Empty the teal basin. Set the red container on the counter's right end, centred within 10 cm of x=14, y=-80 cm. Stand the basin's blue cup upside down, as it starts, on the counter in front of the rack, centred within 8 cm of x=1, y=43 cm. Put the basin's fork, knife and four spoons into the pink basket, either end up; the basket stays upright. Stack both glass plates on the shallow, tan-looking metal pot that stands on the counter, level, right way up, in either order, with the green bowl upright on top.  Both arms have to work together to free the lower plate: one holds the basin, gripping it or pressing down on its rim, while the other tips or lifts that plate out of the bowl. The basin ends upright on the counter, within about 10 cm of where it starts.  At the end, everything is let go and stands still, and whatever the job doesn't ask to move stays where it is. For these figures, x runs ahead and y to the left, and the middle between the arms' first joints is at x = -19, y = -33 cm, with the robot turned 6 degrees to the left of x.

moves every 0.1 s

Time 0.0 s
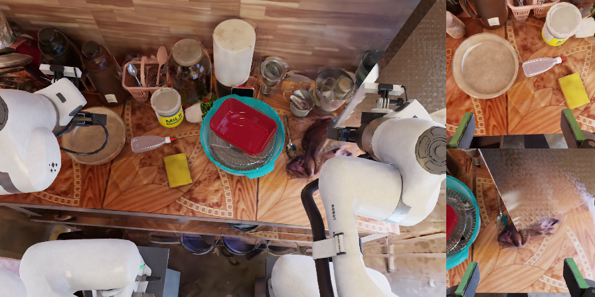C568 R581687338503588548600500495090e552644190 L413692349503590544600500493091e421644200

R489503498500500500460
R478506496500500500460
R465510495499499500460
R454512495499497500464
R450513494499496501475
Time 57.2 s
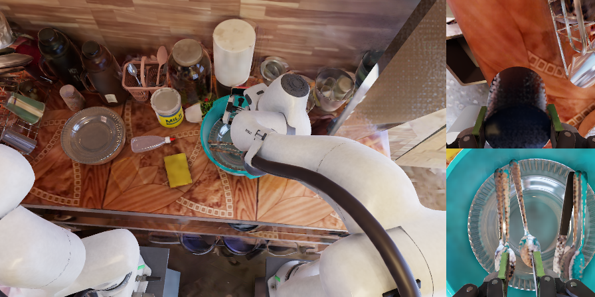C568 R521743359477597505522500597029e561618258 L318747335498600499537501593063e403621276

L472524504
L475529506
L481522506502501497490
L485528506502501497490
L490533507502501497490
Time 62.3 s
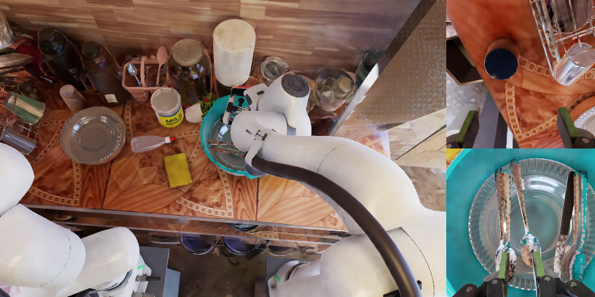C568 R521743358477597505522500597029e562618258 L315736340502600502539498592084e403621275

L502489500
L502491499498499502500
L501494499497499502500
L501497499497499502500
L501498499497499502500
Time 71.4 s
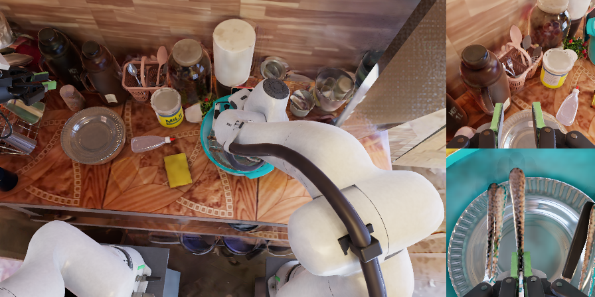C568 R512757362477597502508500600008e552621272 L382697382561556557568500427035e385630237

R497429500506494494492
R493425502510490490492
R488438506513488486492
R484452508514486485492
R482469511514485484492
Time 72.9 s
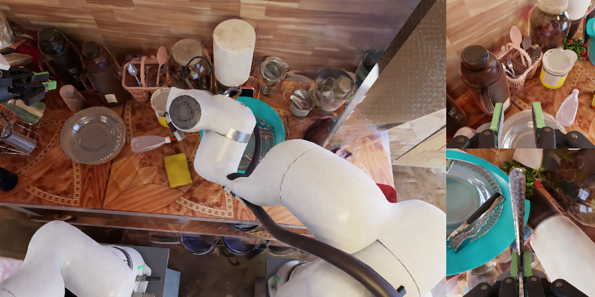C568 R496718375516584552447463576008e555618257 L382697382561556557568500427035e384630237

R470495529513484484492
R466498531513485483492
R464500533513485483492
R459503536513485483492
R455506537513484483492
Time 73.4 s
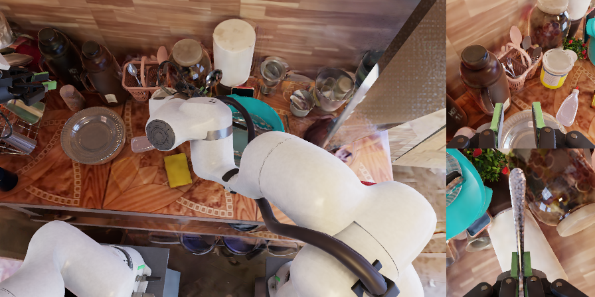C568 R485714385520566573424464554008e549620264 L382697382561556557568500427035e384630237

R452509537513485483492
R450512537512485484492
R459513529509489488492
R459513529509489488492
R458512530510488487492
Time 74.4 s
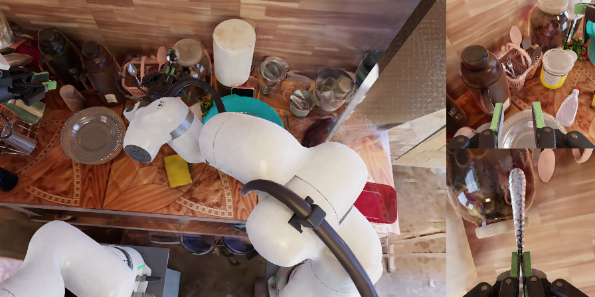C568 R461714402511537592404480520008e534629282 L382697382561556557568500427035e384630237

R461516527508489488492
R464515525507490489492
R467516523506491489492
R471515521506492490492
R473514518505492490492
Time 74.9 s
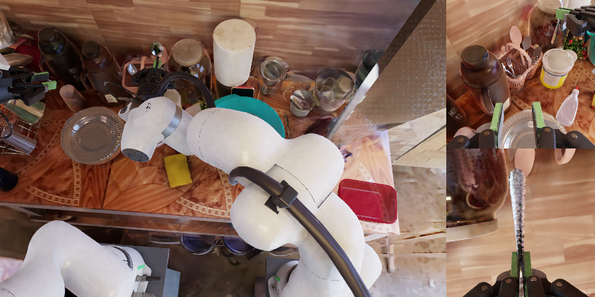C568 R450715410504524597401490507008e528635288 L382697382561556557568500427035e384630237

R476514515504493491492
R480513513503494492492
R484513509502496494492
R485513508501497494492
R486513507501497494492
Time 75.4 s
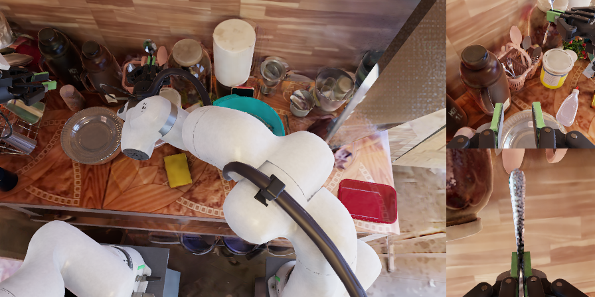C568 R446715413500519598400494502008e525638291 L382697382561556557568500427035e384630237

R485513508501496494492
R485514508501496494492
R487514507501496494492
R489515505500497495492
R491515503499498496492
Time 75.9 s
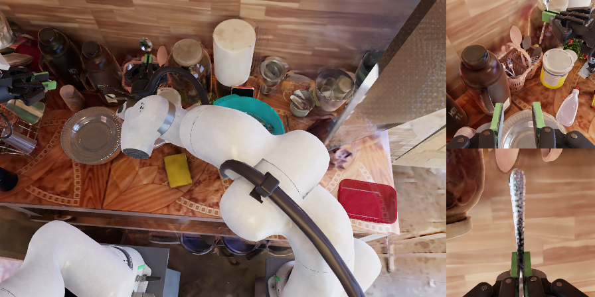C568 R443715415498517599400497499008e524640292 L382697382561556557568500427035e384630237

R492514502499498496492
R493513502499498496492
R493513502499498497492
R494513501499499497492
R495510501
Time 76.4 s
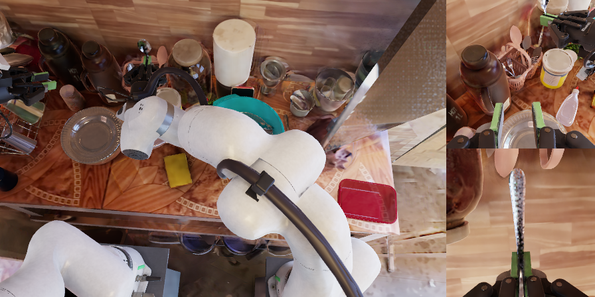C568 R442717415498517599400500498008e523641293 L382697381561556557568500427035e385630237

R497505501
hold
R501498501
R501498500
hold
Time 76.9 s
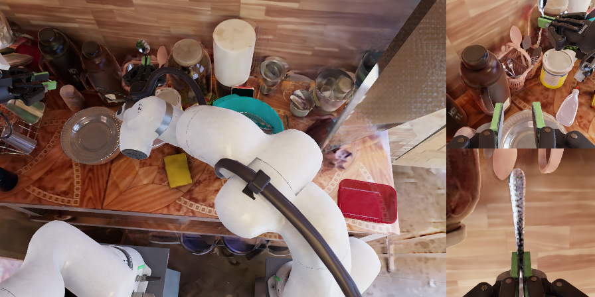C568 R441719416498517599400501497008e522643293 L382697381561556557568500427035e385630237

R501500498
R501500498
R501500498
R501500498
R501500498
R501500498
R490503495498499501492
R479506491497499502492
R467509488497498503492
R458512487496499504492
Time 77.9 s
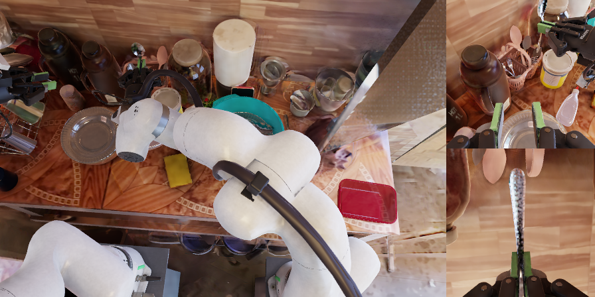C568 R437719413495518598400500495008e521643293 L382697381561556557568500427035e385630237

R454515489496499504492
R454518498495499503492
R455518507496499503492
R468515524497500502492
R479512538498501502492
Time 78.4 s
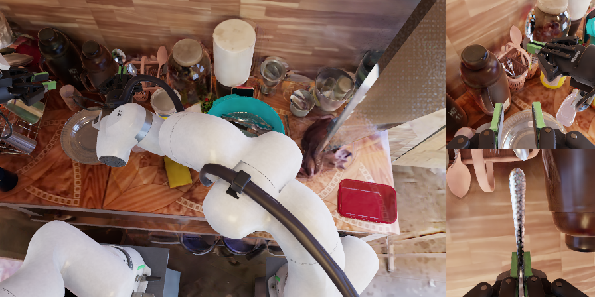C568 R421723410491522597400496492008e515649295 L382697381561556557568500427035e385630237

R488511547
R492510552
R494520543
R495531532
R495541517497501500492
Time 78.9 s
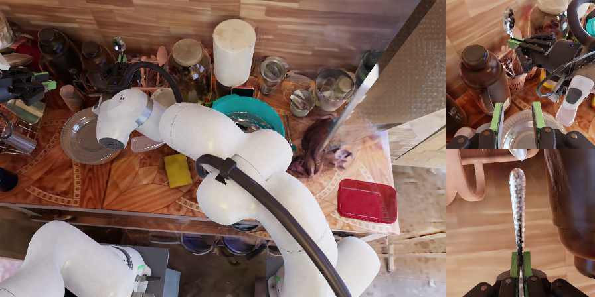C568 R419726422492523597400495493008e512659301 L382697381561556557568500427035e385630237

R494545507497501499492
R495545502497501499492
R495542500497501499492
R496538501497501500492
R497535502497501500492
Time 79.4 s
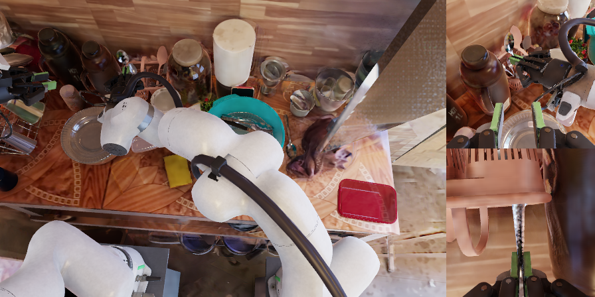C568 R418741422492528596400498492008e509666304 L382697381561556557568500427035e385630237

R498532504
R498530504497501501492
R498522505
R498515505
R499508505499501502532
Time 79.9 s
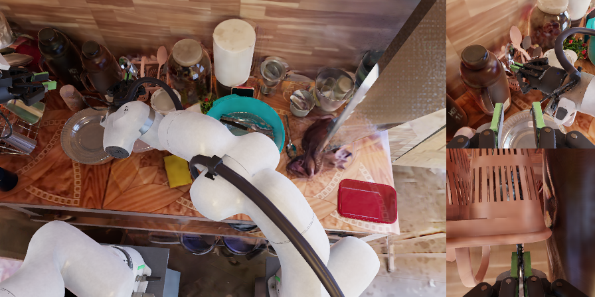C568 R418750421492530595400499492008e508671305 L382697381561556557568500427035e385630237

R499505505500502502532
R500504505500502501532
R500505504500501501528
R500504502500501501518
R500503501500501500507
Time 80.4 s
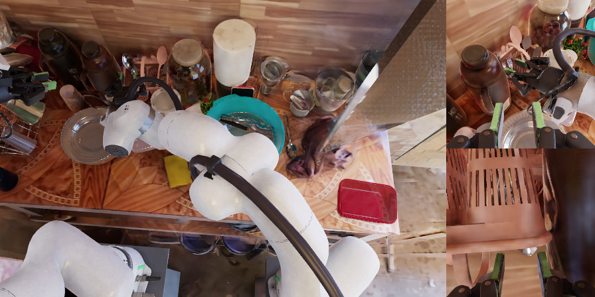C568 R418751423493530595400498493040e508673306 L382697381561556557568500427035e385630237

hold
hold
hold
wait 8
R502495490
R502490481
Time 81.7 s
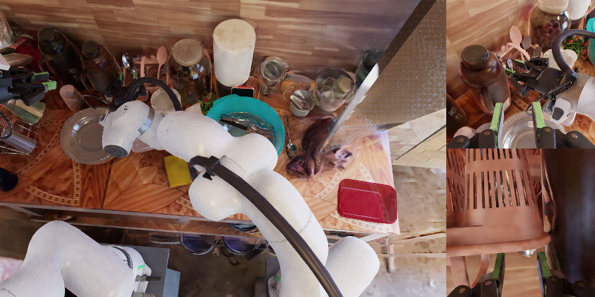C568 R417751422493530595400498493039e507673305 L382697381561556557568500427035e385630237

R503484472
R505479465
R509471462498502503490
R514466461496504505490
R521454460493509509494
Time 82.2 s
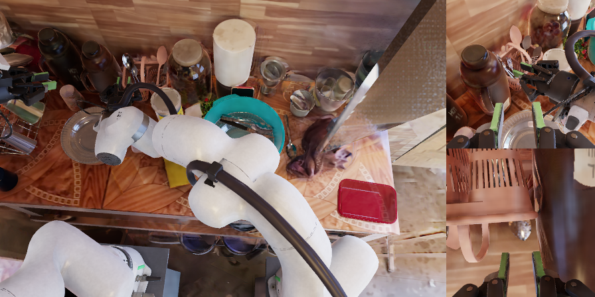C568 R417744413495532595400496496029e508663301 L382697381561556557568500427035e385630237

R527444459491512512500
R537442456489514514500
R545444454488515515500
R553459456489514513500
R557473460490512511500
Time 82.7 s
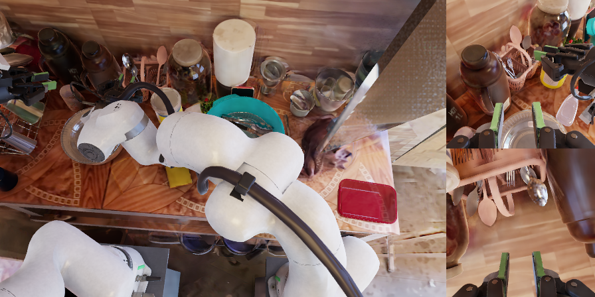C568 R427725402505545589403480516029e517646293 L382697381561556557568500427035e385630237

R558485462491511510500
R545494470494508508500
R543496470495507508500
R542497470494507509500
R546497468493508510500
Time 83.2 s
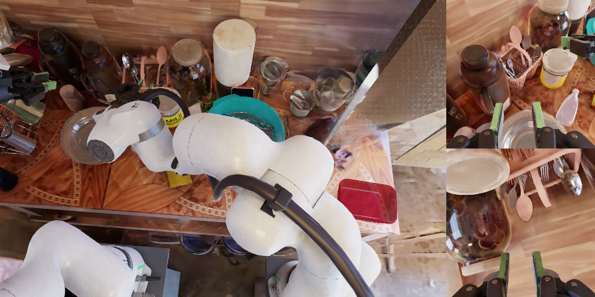C568 R443723394513553584408475530029e526635286 L382697381561556557568500427035e385630237

R537495473495506509500
R538494473495506509500
R540495471495506510500
R544496468494507511500
R536495473495505509500
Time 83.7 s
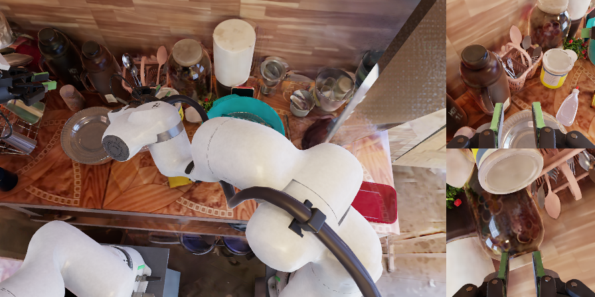C568 R457723388515561578414469541029e534628280 L382697381561556557568500427035e385630237

R538494472495506509500
R540494471495507510500
R545495469494508511500
R536495474496506509500
R538494473496506508500
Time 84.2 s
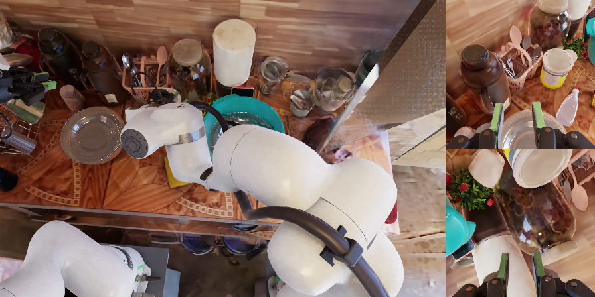C568 R470722381517569571422465552029e542623271 L382697381561556557568500427035e385630237

R540494472496507509500
R545495470495508510500
R537495475496505508500
R539495474496505508500
R540497473494507509500
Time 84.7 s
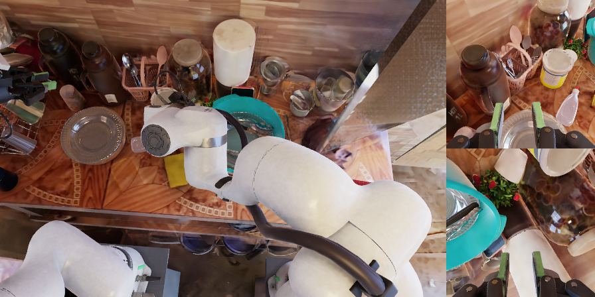C568 R483721375517575563432462563029e549620262 L382697381561556557568500427035e385630237

R543498471493508510500
R546500470492510512500
R547501469492511513500
R537501474494508510500
R534504476494509511500
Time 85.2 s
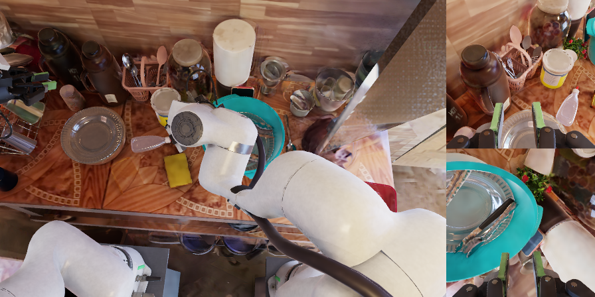C568 R498722367515585551449463577029e557618253 L382697381561556557568500427035e385630237

R531508476492511513500
R528513478490513515500
R525515480490514516500
R520517482490514516500
R516518483490515516500
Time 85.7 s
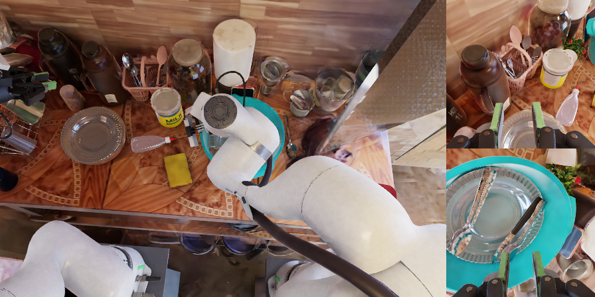C568 R508728362508594535472469591029e561618249 L382697381561556557568500427035e385630237

R514518484490515516500
R514518485490515516500
R514519486490515516500
R514519486490515515500
R513519487490514515500
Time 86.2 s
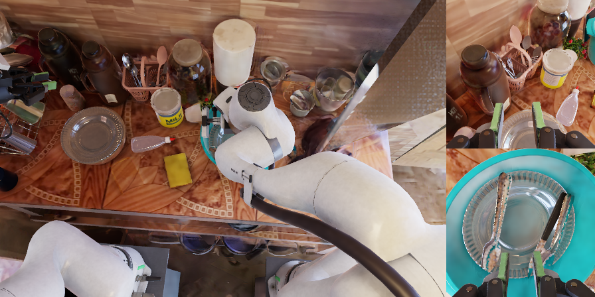C568 R513734358496598520497480598029e563618251 L382697381561556557568500427035e385630237

R511518488491513513500
R509515491493510511500
R507514492494508508500
R505513493495507507500
R505512494496506506500
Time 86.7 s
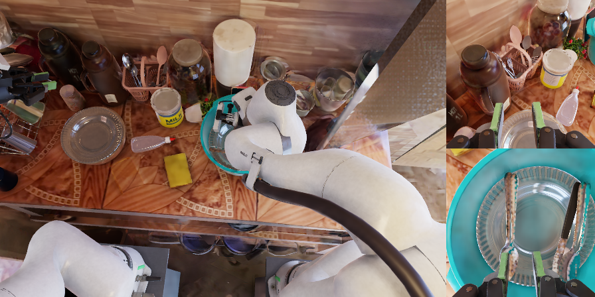C568 R517740355483598509515493599029e565618252 L382697381561556557568500427035e385630237

R505511494496505505500
R504509495497503503500
R504509495497503503500
R504509494497503504500
R504508495497502503500
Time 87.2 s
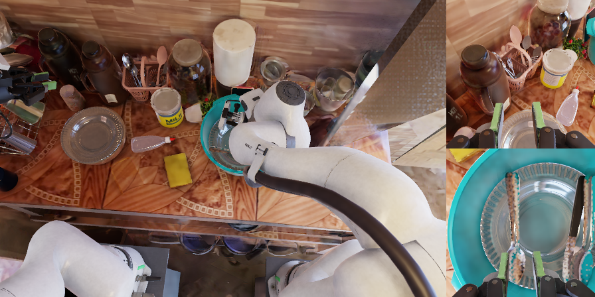C568 R518742354477597506522499597029e565618254 L382697381561556557568500427035e385630237

R504506496
R502504496
R501503496
R500503496
R501502497
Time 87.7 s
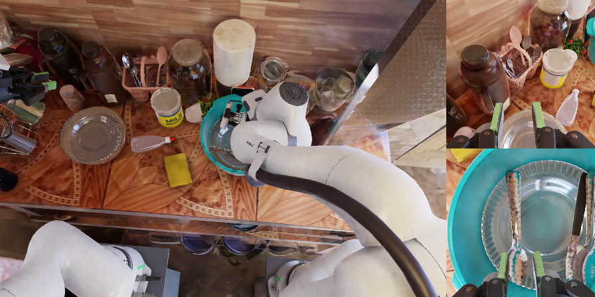C568 R519743353476597505523500597029e565618254 L382697381561556557568500427035e385630237

R501502498
hold
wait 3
R498508501
R496517501
R493530502
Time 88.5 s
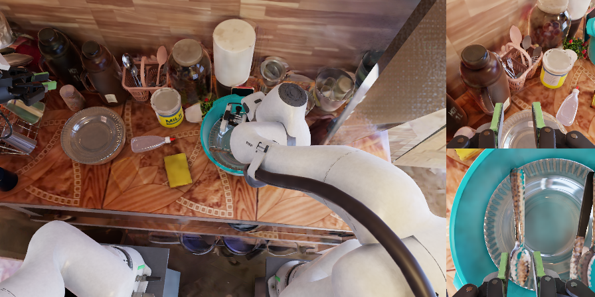C568 R518745352476597504522502598029e564618256 L382697381561556557568500427035e385630237

R492538505
R494533506
R496531507
R496526508
R497519509
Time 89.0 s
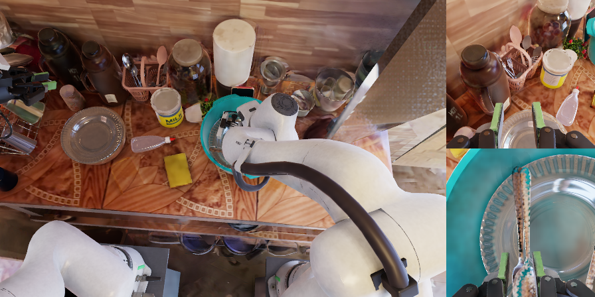C568 R516757351476597503522503598029e558619264 L382697381561556557568500427035e385630237

R497516509503500499500
R497514509503500500500
R496512510
R496511510
R497508510
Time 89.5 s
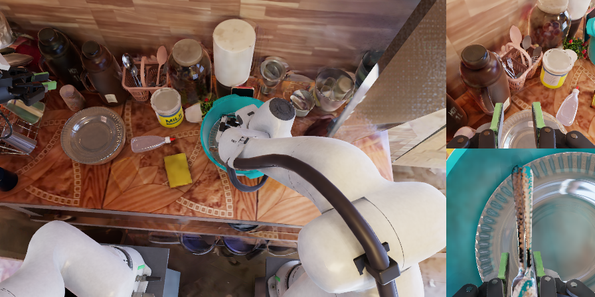C568 R515762351476597503521503598029e554620268 L382697381561556557568500427035e385630237

R498508508
R498507506
R499508504
R499507504503501499500
R499505504503501499500
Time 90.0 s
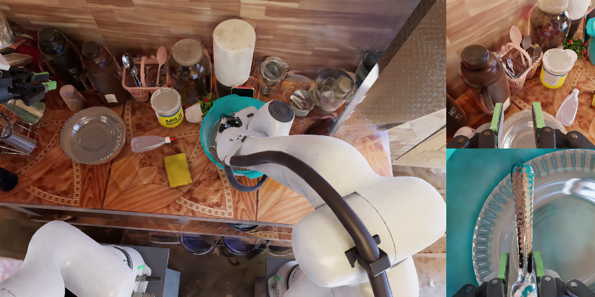C568 R515764351476597503521502598029e553621269 L382697381561556557568500427035e385630237

R499503504
R499502504
R499501504
R499500504
R499501503
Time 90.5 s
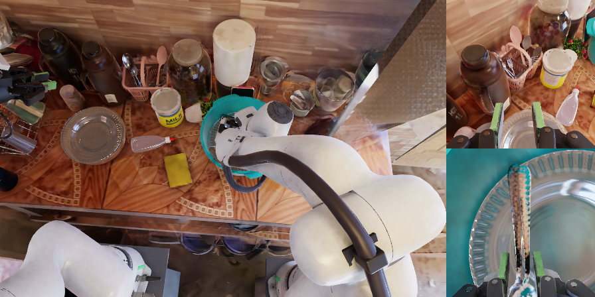C568 R515765352476597504522501598029e552621270 L382697381561556557568500427035e385630237

hold
hold
hold
hold
hold
hold
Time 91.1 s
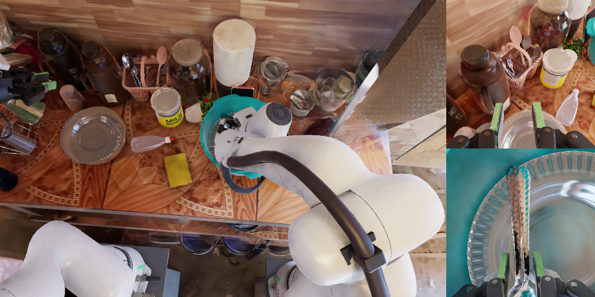C568 R514765352477597506522500598029e551621270 L382697381561556557568500427035e385630237

R501499500500500500470
R501499500500500500470
R501499500500500500474
R500499500499500500485
R500499499499500500492
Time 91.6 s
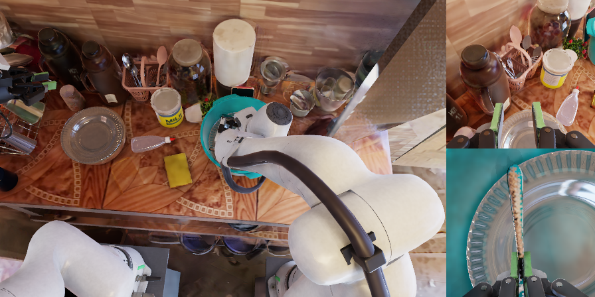C568 R515765353477597506522500598008e552621270 L382697381561556557568500427035e385630237

R500499499499500500492
R500499499499500500492
hold
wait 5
R500490498
R502482497
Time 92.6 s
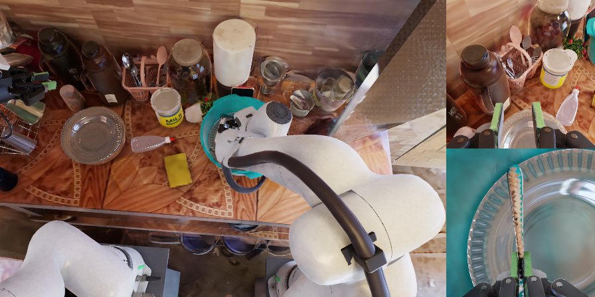C568 R515765352477597504522501598008e553621269 L382697381561556557568500427035e385630237

R502469498
R501459498
R500446499502500501492
R498437499503499500492
R493430501507494495492
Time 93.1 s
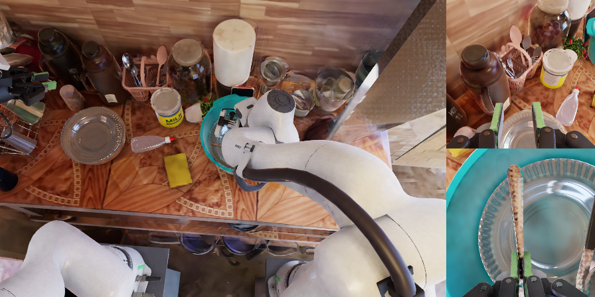C568 R516750353480598505520499598008e560618260 L382697381561556557568500427035e385630237

R487427503510490491492
R482438507512487488492
R479452510513486486492
R479468514513486485492
R478479518513485484492
